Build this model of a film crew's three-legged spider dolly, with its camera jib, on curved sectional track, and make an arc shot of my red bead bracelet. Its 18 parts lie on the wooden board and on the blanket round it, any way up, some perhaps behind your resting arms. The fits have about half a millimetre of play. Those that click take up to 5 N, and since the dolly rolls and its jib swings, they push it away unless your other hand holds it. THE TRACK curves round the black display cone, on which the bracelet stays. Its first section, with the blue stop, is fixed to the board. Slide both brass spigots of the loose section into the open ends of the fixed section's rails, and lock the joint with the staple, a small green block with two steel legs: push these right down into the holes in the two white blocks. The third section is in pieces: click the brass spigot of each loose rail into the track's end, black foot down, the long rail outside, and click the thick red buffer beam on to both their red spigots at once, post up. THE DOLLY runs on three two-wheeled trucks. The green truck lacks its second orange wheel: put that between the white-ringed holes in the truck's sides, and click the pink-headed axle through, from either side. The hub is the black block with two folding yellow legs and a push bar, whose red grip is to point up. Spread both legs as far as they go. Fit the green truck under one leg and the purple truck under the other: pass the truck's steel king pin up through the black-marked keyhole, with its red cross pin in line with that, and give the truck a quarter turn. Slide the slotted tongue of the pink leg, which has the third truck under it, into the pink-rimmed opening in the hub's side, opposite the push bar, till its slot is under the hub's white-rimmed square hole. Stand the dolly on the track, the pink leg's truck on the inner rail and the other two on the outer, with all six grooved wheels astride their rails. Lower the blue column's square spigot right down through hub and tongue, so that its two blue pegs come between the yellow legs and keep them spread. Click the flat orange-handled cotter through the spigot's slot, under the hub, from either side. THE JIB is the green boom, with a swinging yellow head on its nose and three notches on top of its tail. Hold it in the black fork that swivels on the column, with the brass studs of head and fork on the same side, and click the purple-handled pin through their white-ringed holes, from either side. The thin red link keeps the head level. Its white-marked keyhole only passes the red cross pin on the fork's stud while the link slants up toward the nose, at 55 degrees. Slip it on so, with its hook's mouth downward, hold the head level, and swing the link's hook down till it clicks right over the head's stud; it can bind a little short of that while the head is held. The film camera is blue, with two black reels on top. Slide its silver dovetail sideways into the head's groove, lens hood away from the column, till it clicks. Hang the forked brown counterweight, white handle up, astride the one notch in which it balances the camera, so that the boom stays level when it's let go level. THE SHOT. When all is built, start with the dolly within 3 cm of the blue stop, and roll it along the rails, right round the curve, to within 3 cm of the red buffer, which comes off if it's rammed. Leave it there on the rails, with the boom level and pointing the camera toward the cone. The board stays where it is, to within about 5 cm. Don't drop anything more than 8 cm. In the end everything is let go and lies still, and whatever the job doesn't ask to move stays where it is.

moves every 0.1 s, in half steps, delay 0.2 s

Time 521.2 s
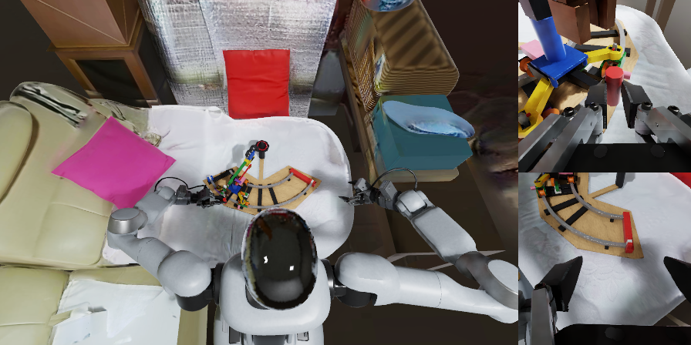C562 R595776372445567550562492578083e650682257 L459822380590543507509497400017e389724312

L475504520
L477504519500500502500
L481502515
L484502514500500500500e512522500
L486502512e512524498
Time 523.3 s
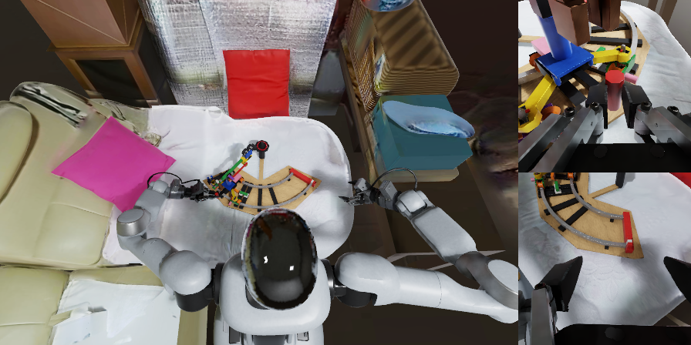C562 R595776372445567550562492578083e650682257 L454822384590543509511497401016e390729310

L559498457498496498500
L563498457498494498500
L565498457500494498500
L569498458498496498500
L567498462498496498500e490508470
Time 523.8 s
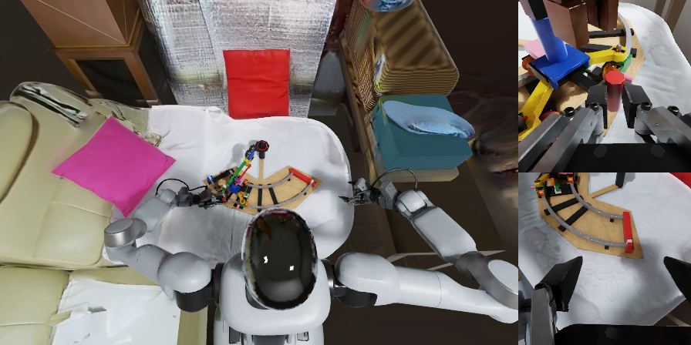C562 R595776372445567550562492578083e650682257 L466822377589543515517498402017e385728302

L566498466498496500500e492512470
L565498470498494500500
L567496472500494498500
L565496474500494498500
L564498476498494500500
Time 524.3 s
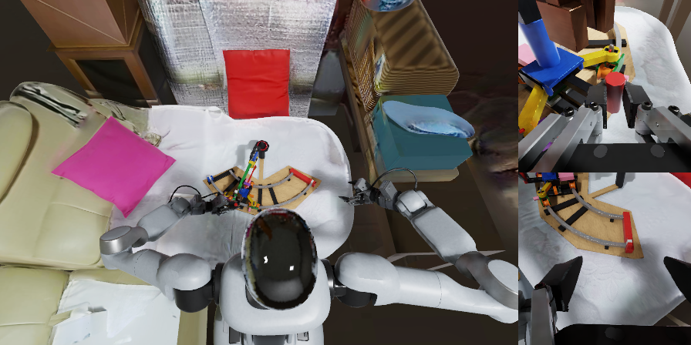C562 R595776372445567550562492578083e650682257 L483822370588543520524497403017e384729297

L566498478498494500500
L570496480500494498500
L571496483500494498500
L569498484500494498500
L569498486500494500500e516530498
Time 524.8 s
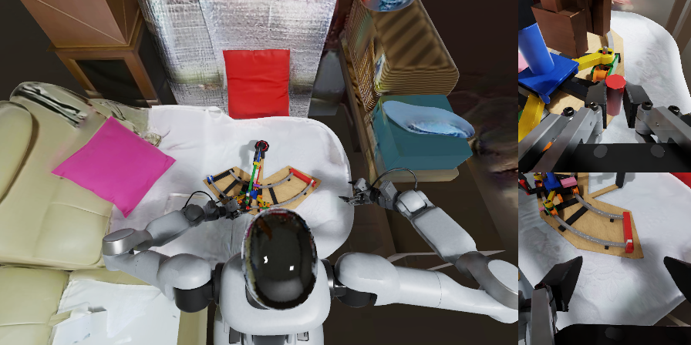C562 R595776372445567550562492578083e650682257 L497822367586543526530497405017e385732296

L568498490498494500500e518534499
L568496494498494498500
L567498496500494498500
L565498498500494500500
L564498502500494500500
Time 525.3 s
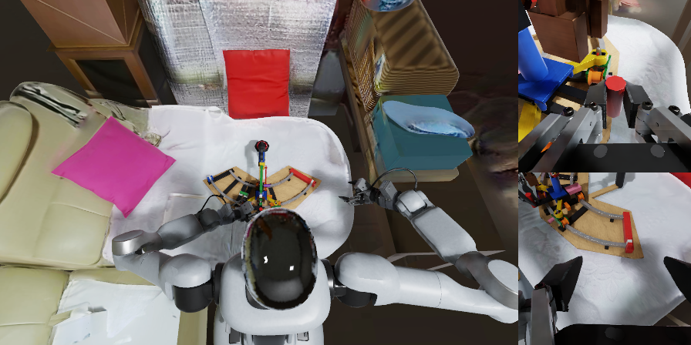C562 R595776372445567550562492578083e650682257 L513822366585543531536497407018e390740298

L564498504500494500500
L564498508500494500500
L563498510500494500500
L563498514500494498500e540540504
L560498515500494498500e544542503
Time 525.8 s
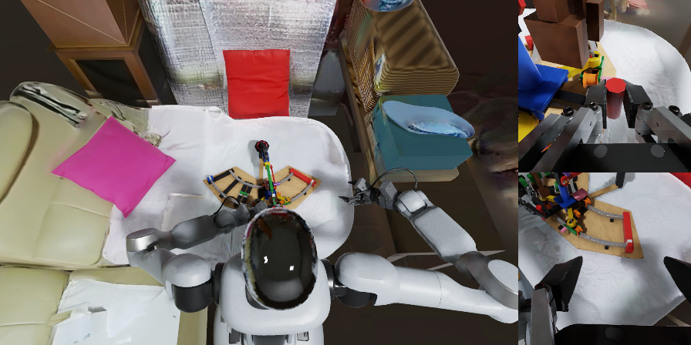C562 R595776372445567550562492578083e650682257 L529822368582544537542497409018e398747302

L558500517500492500500
L558502519500492500500
L557502523500494500500
L555502525500494500500
L551502526500492500500
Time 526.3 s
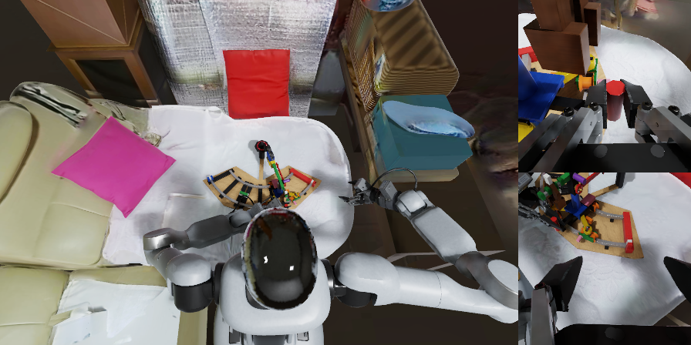C562 R595776372445567550562492578083e650682257 L545821373580543541547496412017e409756305

L545502525500492502500
L531502519
L524502516500496500500e527518498
L520502517e525516494
L516504515
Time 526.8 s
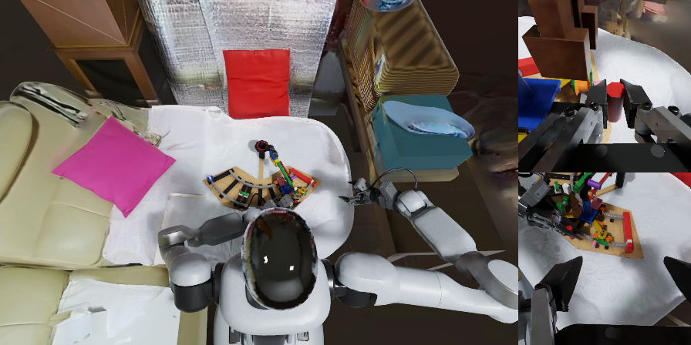C562 R595776372445567550562492578083e650682257 L556821378578543545552496414017e419761308

L510504512500498502500
L508504511
L506502511502496500500
L506502511
L507504509
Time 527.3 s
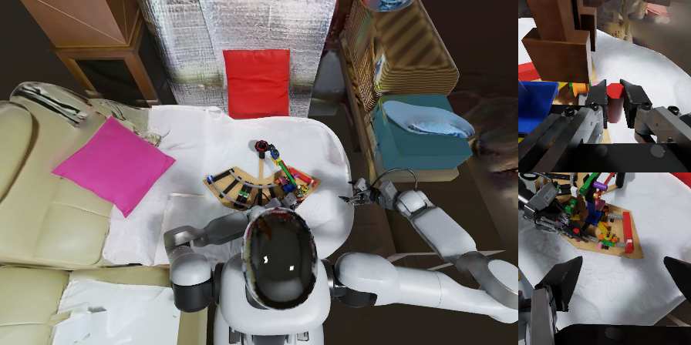C562 R595776372445567550562492578083e650682257 L560821380577543547553496415017e424763308

L505504509
L503504509
L501502506
L497502506
L497502504
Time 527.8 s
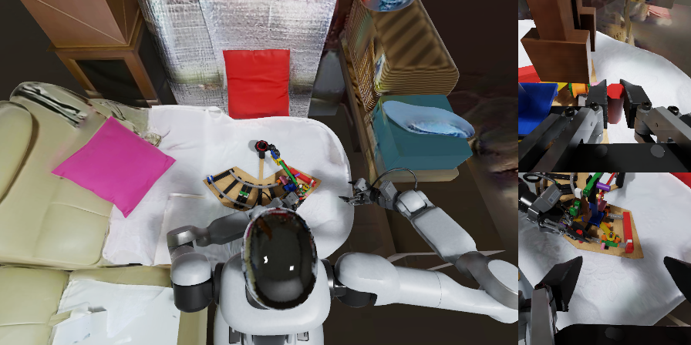C562 R595776372445567550562492578083e650682257 L561821381577543547554496416017e426764309

L497502504
L497502504
L497502504
L497502504
L497502504
L495502503
L495502503
L497502504
L497502504
L495502503
L496502501
L496502501
L496502501
L496502501
L496502501
L496502501
L496502501
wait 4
L500500500500498502490
L500500498
L500500498500500500521
L502500498500500500521
L502500498498500500517
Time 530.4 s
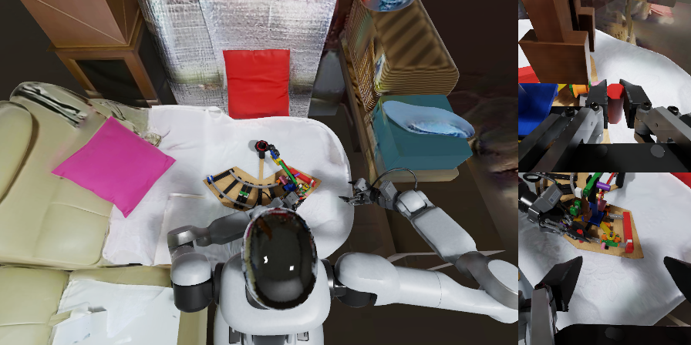C562 R595776372445567550562492578083e650682257 L561822382576543548554497416019e426764309

L509496493498502498505
L511494492
L509496491
L509496491
L497488483
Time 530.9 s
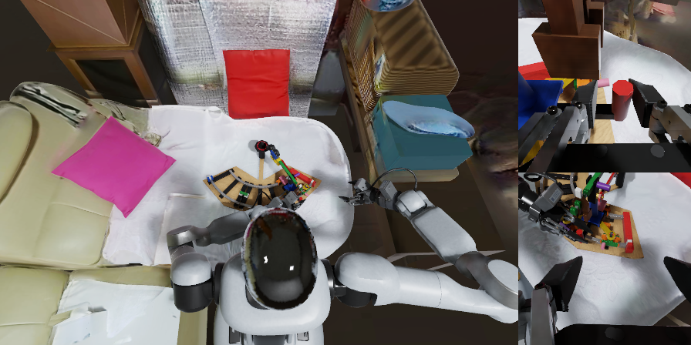C562 R595776372445567550562492578083e650682257 L560822383576544549555497417035e424763308

L482480475
L478478470
L486476470
L492480474
L501486482
L502488484
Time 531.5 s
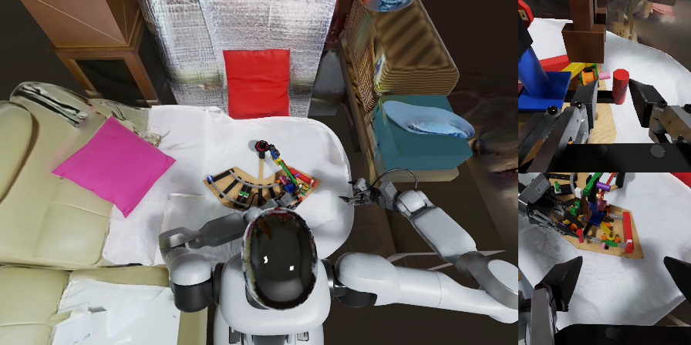C562 R595776372445567550562492578083e650682257 L553818379576544549555498416035e419761306

L500488484
L497490483
L500490484
L502490484
L500490484
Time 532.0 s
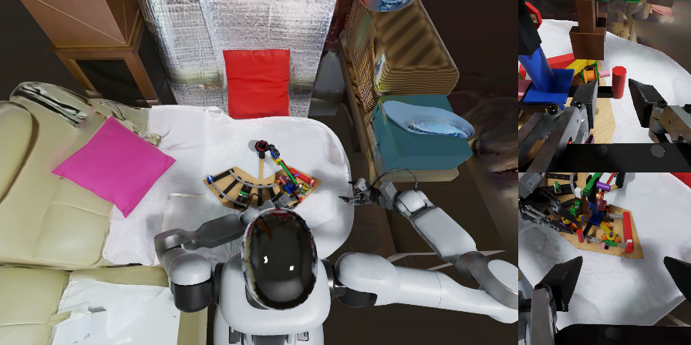C562 R595776372445567550562492578083e650682257 L551817377576544549555498416035e415760304

L500492484e494504487
L504494486e500506488
L510496489
L509496491
L509496491
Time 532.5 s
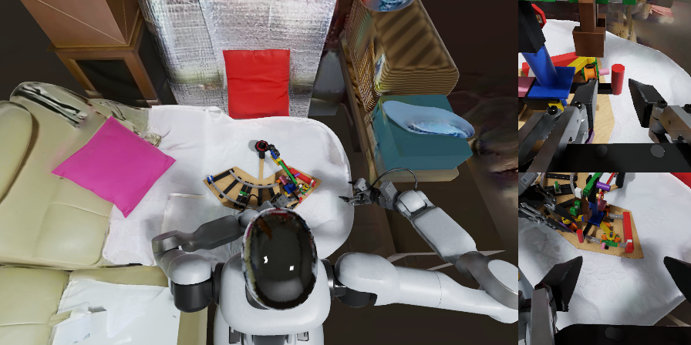C562 R595776372445567550562492578083e650682257 L549816376576544549555497417035e414760303

L510496489
L510496489
L509496491
L509498491
L509498491
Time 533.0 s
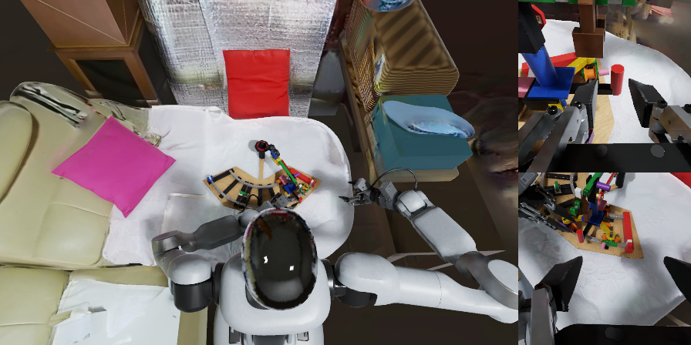C562 R595776372445567550562492578083e650682257 L549816376576544549555497417035e414760303

L509498491
L509496491
L509496491
L509496491
L509496491
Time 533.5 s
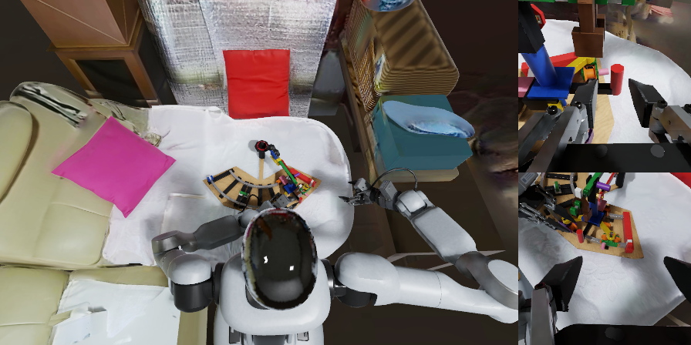C562 R595776372445567550562492578083e650682257 L549816376576544548555497416035e414760303

L509498493
L509498493
L507498493
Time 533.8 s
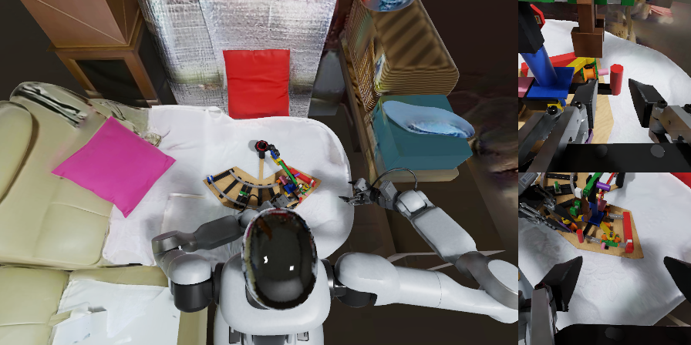C562 R595776372445567550562492578083e650682257 L549816376576544548555497416035e414760303

L507496493
L507496493
L507496493
L507498493
L507498493
L507498495
L507498495
L507498495
L505498495
L505498495
L505498497
L505498497
L505500497
L505500497
L503500496
L503500496
L503500496
L503500496
done
